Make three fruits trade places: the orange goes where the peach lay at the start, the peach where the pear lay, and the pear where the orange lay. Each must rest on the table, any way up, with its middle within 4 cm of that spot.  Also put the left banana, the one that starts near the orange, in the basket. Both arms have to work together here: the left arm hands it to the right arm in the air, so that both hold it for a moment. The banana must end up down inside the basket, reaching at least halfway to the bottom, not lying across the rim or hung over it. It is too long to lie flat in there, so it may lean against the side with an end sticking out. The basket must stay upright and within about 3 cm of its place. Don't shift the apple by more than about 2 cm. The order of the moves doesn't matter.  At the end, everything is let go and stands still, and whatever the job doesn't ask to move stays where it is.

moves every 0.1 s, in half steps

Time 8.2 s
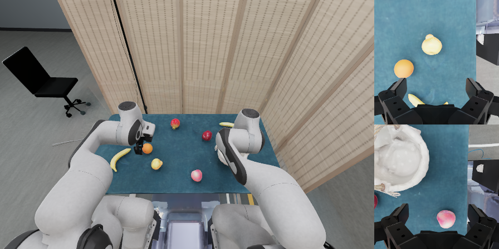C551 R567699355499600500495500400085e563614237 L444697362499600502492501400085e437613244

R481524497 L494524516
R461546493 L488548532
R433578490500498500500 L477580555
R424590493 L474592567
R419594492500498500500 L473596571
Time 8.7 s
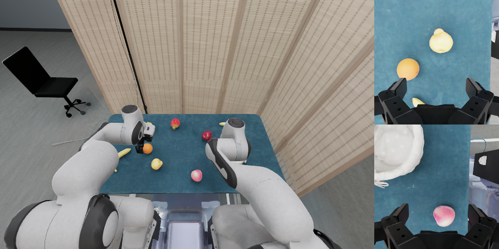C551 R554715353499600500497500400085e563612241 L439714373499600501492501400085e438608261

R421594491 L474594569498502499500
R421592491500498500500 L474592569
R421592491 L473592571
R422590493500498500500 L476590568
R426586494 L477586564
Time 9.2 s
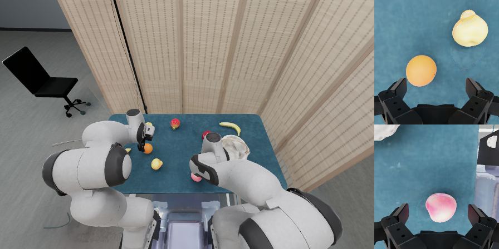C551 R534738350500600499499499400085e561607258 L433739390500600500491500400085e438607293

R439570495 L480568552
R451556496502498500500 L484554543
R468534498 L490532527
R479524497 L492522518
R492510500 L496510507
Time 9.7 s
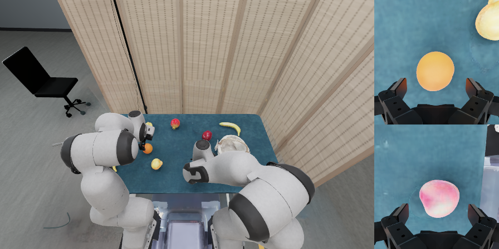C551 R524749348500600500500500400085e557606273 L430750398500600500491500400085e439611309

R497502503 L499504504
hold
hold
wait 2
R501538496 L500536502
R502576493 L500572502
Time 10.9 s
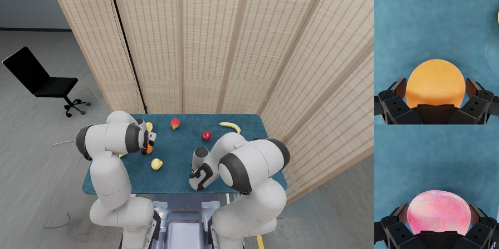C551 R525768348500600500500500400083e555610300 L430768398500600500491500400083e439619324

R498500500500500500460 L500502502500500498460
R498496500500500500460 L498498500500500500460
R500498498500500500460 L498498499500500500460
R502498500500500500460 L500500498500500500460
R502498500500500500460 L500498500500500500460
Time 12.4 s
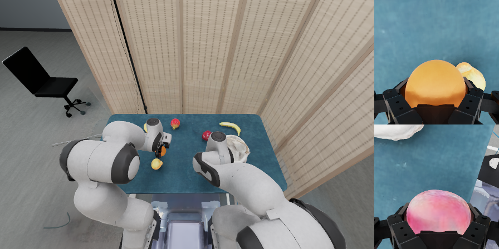C551 R545733350500600500525500403074e560609251 L463748381501600500492500400068e444608297

R619470515500480500490 L613502440
R617476513500480500490 L615500440
R611478515500480500490 L612498438500498500490
R590480512498484500490 L612498438
R573484510498488500490 L615500440500496498490
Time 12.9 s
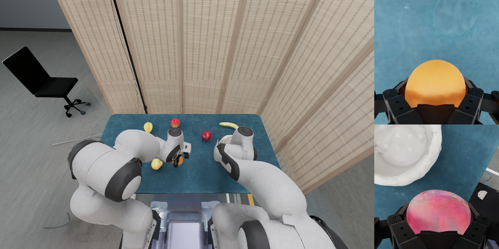C551 R572726354500600500541500409074e562609248 L492748364500600500493500400068e449607292

R543490508500490500490 L615502440
R531494507 L617504439
R513498503 L606524446
R507500502 L595542453
L565566471500498500490
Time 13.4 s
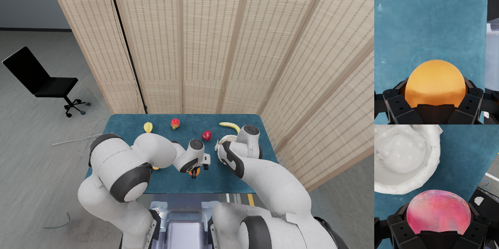C551 R577725354500600500544500410074e562609249 L519754349500600499494500400068e457609297

L544576485
L520564497
L509550502
L503522503
L502510501
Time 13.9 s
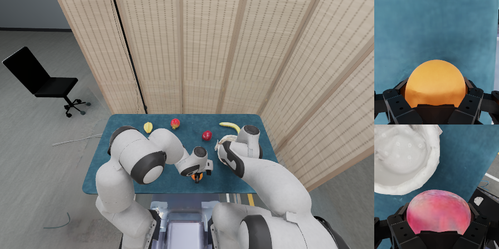C551 R578725354500600500544500410074e562609249 L523767348501600499495499400068e465615309

L502506501
L502508501
L502508501500500500517
L502506501500500500517
L502502501500500500517
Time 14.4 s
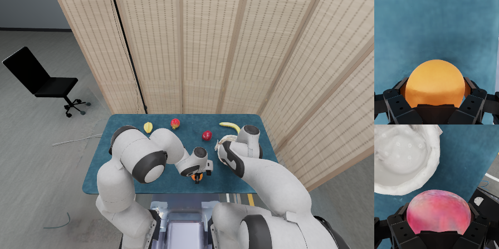C551 R578725354500600500544500410074e562609249 L523768348500600500495500400078e465616310

L500502502500500500511
hold
hold
hold
hold
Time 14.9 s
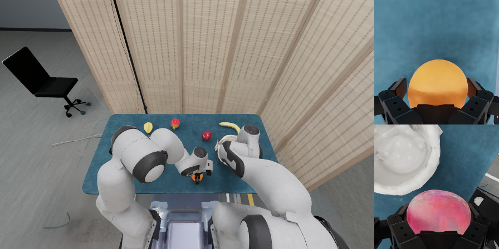C551 R578725355500600500544500410074e562609249 L523768348500600499495500400085e464615308

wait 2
L500462500
L500424500
L489394499
L479398497500498502500
L454434506
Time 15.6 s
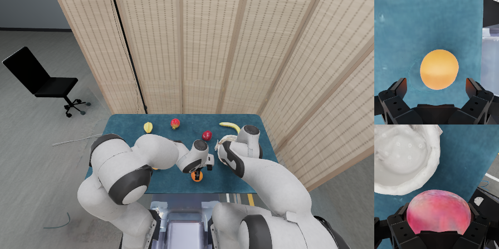C551 R578725355500600500544500410074e562609249 L521748349500600501496501400085e456608293

L434458515
L397490524
L379502529500498500500
L369510529
L374508530500498498500
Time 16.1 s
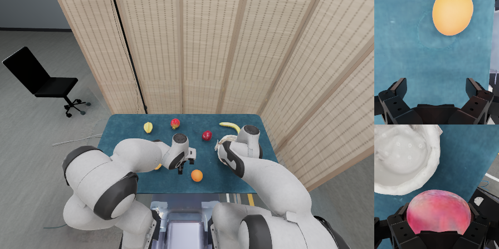C551 R578725355500600500544500410074e562609249 L493746356500600500497500400085e447606284

L375508530
L374508532500498500500
L378508531
L382506530500498500500
L403504525
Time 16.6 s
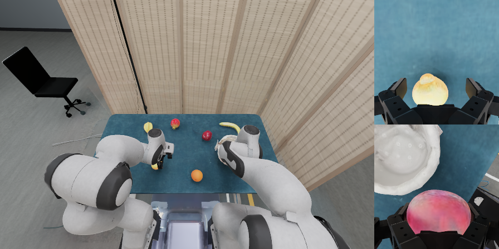C551 R578725355500600500544500410074e562609249 L462748365501600500499500400085e442606283

L420504518
L453504510
L469504508
L487502505
L496502501
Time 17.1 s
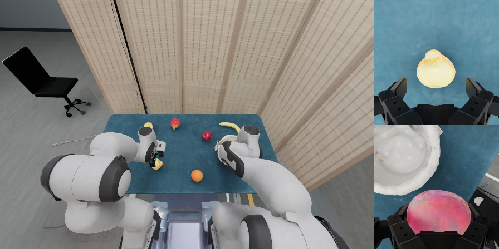C551 R578725355500600500544500410074e562609249 L452749367501600500499500400085e441606286

hold
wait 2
L498528499
L496556501
L494576501
L497572505
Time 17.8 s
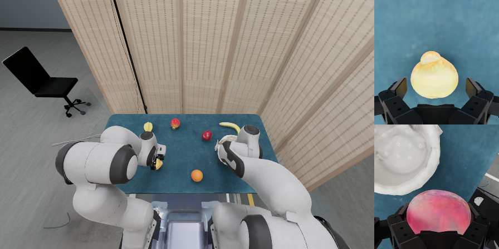C551 R578725355500600500544500410074e562609249 L451760367500600500499500400085e442608298

L499552504
L499542504
L500528502
L500518502
L502506501500498500460
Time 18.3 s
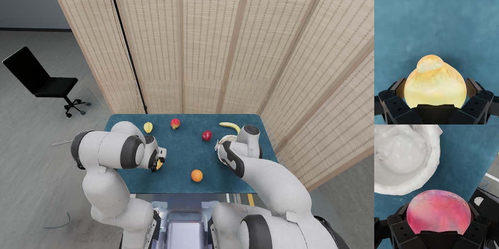C551 R578725355500600500544500410074e562609249 L451769367500600500499500400083e444611309

L500498502500498500460
L500498500500500500460
L500498498500500500460
L500498498500500500460
L500500498500500500460
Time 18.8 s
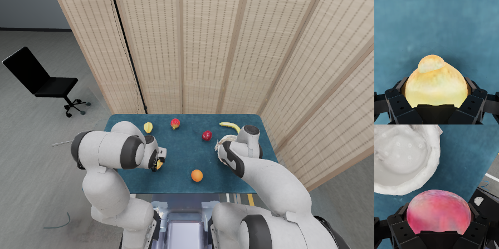C551 R578725355500600500544500410074e562609249 L451769367500600500500500400075e444611308

hold
R476504502500496500490 L495472505500494500490
R452510504500492500490 L492444510500488500490
R418518509500478500490 L481432530500482500490
R405520510500466500490 L471444540500478500490
R398522512498462500490 L453472568498472500490
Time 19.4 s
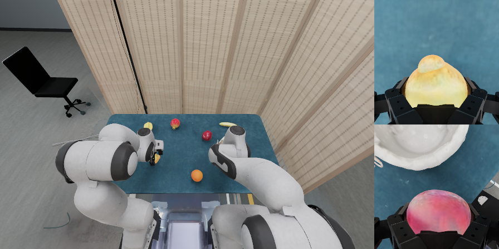C551 R560729356501600500561500421074e564608253 L446756374501600501516500401074e441608300

R400520511498462500490 L443482583498468500490
R400520513500462502490 L439502592498468500490
R400520513500464502490 L444514589500470500490
R407520509500466502490 L456534571500474500490
R416518511498468500490 L465544558500476500490
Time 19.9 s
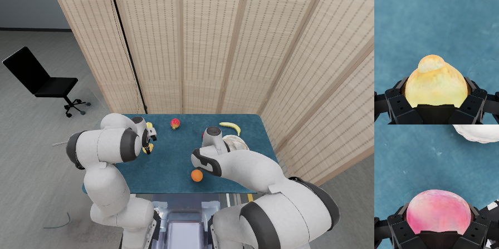C551 R535735358501600500584500446074e564606264 L432759394500600500542500409074e440613314

R435514511498476500490 L480550534500486500490
R446510508498480500490 L489548521
R464506505500486502490 L498532509
R476504502500492502490 L500520506
R492502502 L501510504
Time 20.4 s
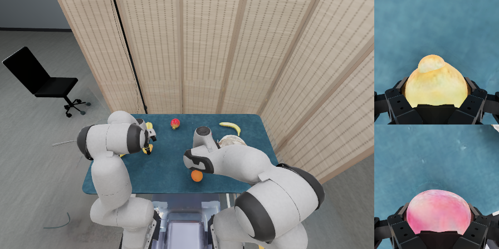C551 R524737360500600500591500458074e561605272 L430768398500600500546500411074e440619324

R496500501 L501508504
L501506504500500500514
L501506504500500500511
L501502504500500500511
L500502502500500500505
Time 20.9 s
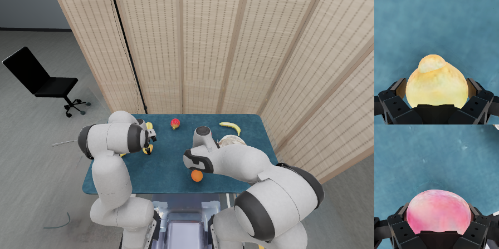C551 R524737360500600500591500458074e561606273 L430769398500600500546500411085e440619324

hold
hold
R468504502500494500490 L500462502
R436510506500488500490 L500422502
R395518510500478500490 L491388496500492500500
R384524515500474500490 L482392488500486500500
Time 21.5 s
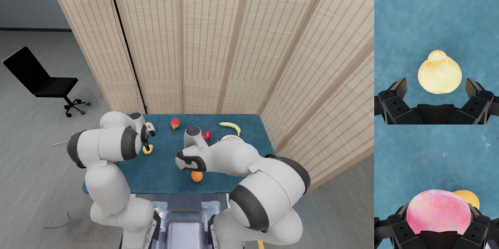C551 R509739361500600500596500470074e557606280 L429752398500600501549500413085e439613313

R381524518500472500490 L453432477500482500500
R382522516500472498490 L431458472498480500500
R382520516500470498490 L395488461498474500500
R382520516502470500490 L380498458500470500500
R383524518500472500490 L373504454500470500500
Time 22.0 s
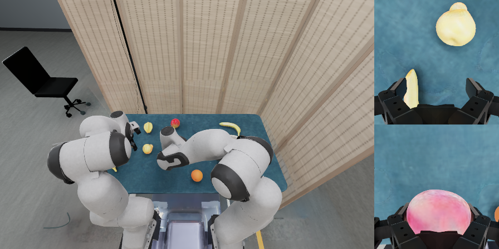C551 R477745364499600500600501499074e545612299 L405745390500600500569500428085e434610304

R385528517500472498490 L375504456502470500500
R394544515500472498490 L382510460502470500500
R405558514502472500490 L385520463500472500500
R438574510502476500490 L415540474500478500500
R457576511502480500490 L441550486500482500500
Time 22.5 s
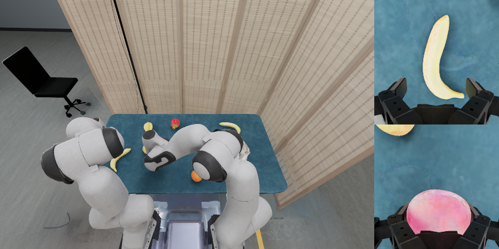C551 R454759366500600499597500523074e533625315 L377750380500600500585500448085e428611307

R482562509502490500490 L478546495502488500500
R489548507 L490532501500492500500
R499528502 L500510502
R499516502
R499506502
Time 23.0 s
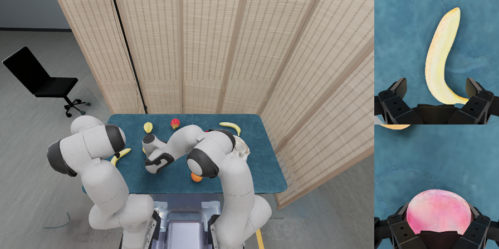C551 R452768367500600499597500526074e529631320 L375756379500600500588500452085e426614313

R499506502
R500508500500500498514
R500508502500500500510
R500504502502500500510
R500502502502500500505
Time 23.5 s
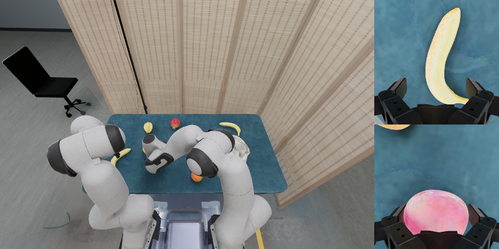C551 R452769367500600499597500526084e528631320 L375756379500600500588500452085e426614313

hold
hold
hold
hold
hold
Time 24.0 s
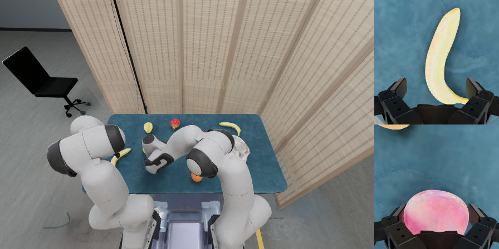C551 R452769367500600500597500526084e529630319 L375756379500600500588500452085e426615314

R500466500 L496530501
R500432500 L494558501500502500500
R506390500507488502500 L493572504
R513380501511478503500 L496558507
R539394507518468508500 L498530507
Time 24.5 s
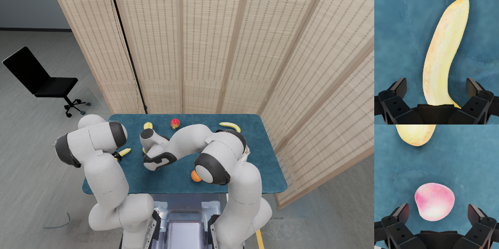C551 R453747369497600508593500537084e536620309 L374768379500600500587500451085e423620322

R558406516523460511500 L497520503
R580418529527456518500 L499510502502500500460
R588424531525456518500 L499502504500500500460
R577438526519462518500 L498498500500500500460
R552458516512474514500 L498498500500500500460
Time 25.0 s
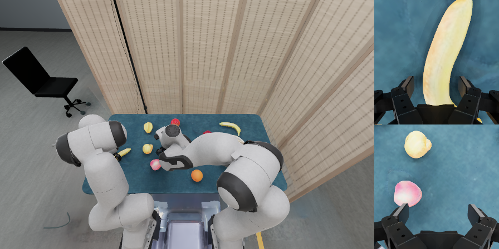C551 R472727377478594525574499567084e551608289 L374770380500600500587500451060e423621324

R535466510507476513500 L500500500500500500460
R536468511509478510500 L500500500500500500460
R548460519509478512500 L500500500500500500460
R538464513509480512500 L500500500500500500462
R540462512508476515500 L500500500500500500468
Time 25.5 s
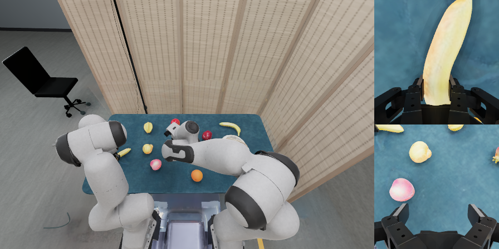C551 R482717381464589527559499581084e555606280 L374770380500600500587500451031e423621323

R534468510507478513500 L500502500500500500469
R540464512506478515500 L500502500500500500469
R536462513508476515500 L500500500500500500469
R532468511505482513500
R520478507502488510500
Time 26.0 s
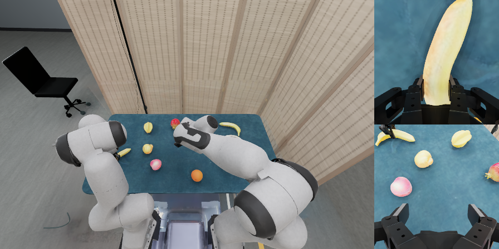C551 R492709385449583525544500590084e561606274 L374770380500600500587500451031e423621323

R501494498501494504500
R496498499
R496500499
hold
hold
L500468500
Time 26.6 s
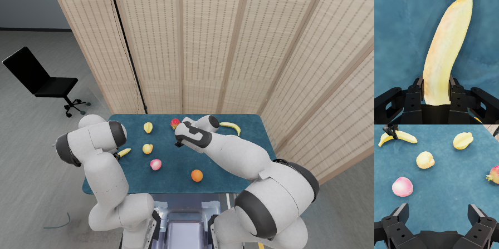C551 R492708385448582525543500590084e561605274 L374770380500600500587500451031e423620321

L500434500
L515392500503514495490
L527378499504526493490
L552388501506532490490
L571402504505534488490
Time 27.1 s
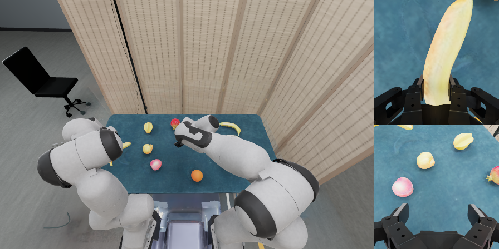C551 R492708385448582525543500590084e561605274 L381743381507600504576497435031e428610302

L600432512505536486490
L611448515505534486490
L619472515505534486490
L621480514505534486490
L619486515503534487490
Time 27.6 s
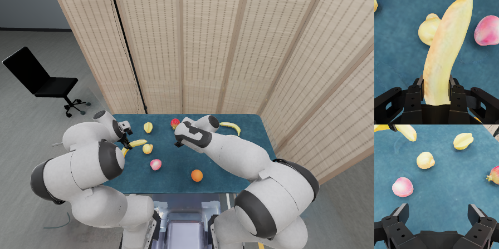C551 R492708385448582525543500590084e561605274 L412733385520598503549493413031e434606291

L620486517503534487490
L622484518500534485490
L622482516500534485490
L620482517498534486490
L618486519498534486490
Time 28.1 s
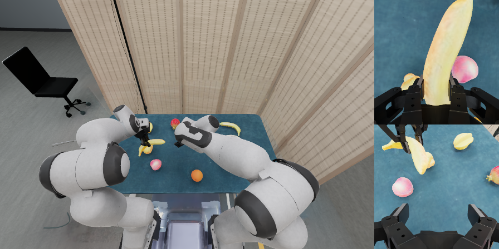C551 R492708385448582525543500590084e561605274 L445729389532594495517489402031e438607292

L612488519497532486490
L606488518495530487490
L584488514495526489490
L567490514496520493490
L539494509499512496490
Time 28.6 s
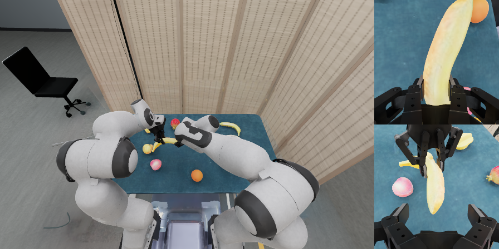C551 R492708385448582525543500590084e561605274 L468727392538591483492485401031e441608300

L526494504500506498490
L508496500
hold
hold
hold
R487518505504498499477
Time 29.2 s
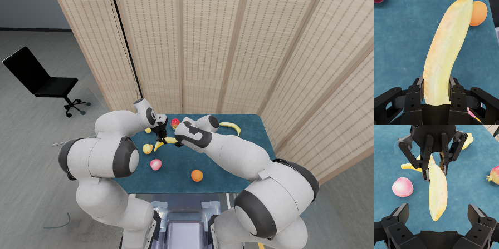C551 R492709385448582525542499591083e560606275 L470727393539591482490485402031e442608301

R474536511508496498477
R467548515508496498480
R471542516506498499490
R483522513
R489514507
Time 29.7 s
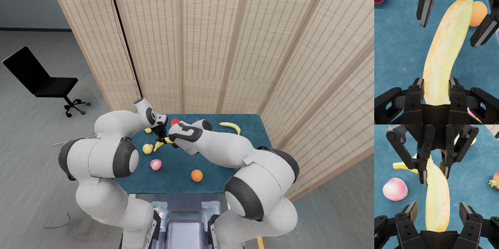C551 R486718388449581527540495591061e555607284 L470727393539590482490485402031e442608301

R494506501502500500460
R496502501502500500460
R498500499500500500460
R498500499500500500460
R500500500500500500462
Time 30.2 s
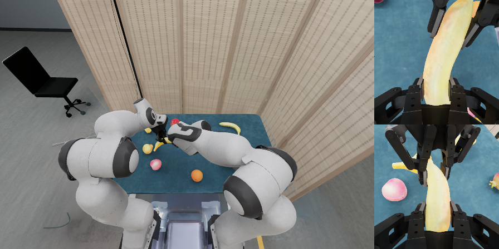C551 R485719388449581528540494591030e555607285 L470727393539591482490485402031e442608301

R500500500500500500469
R500500500500500500470
R500502500500500500470
R500500500 L500500500
L500498500
L499496502500502498540
L499496502500502498540
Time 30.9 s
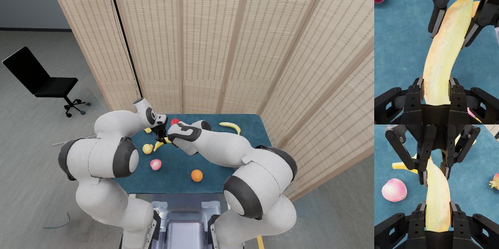C551 R485719388449581528540494591029e555607285 L470726393539590482490485402035e442608300

L498496500500500500540
L497498503500498500540
L481462507500500500538
L465426515500500500530
R525494494500504500490 L436406514510500522521
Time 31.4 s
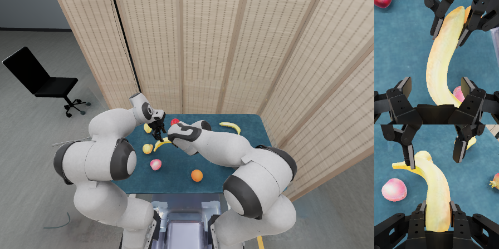C551 R485719388449581528541494591029e555607284 L465716395537591483490486401076e440607296

R553492489500508498490 L421418508520502545513
R599486477498528490490 L429448496523504550505
R623484471496542484490 L430468491519502543500
R631482462495548481490 L438492493514500530500
R631484462492548484490 L460496496509500520500
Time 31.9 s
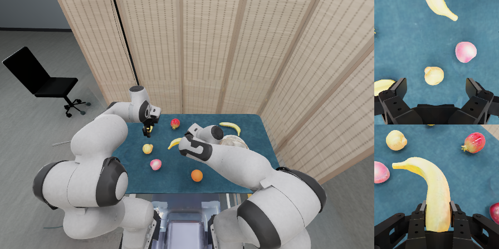C551 R513715382468586539567491574029e561606266 L448704394503600499490499401085e439605281

R635484470492550484490 L487498497504500509500
R635484470490550484490 L494500501
R630486467490548484490 L497502503
R630484467488548485490 L497504503
R632484468486550487490 L499504502
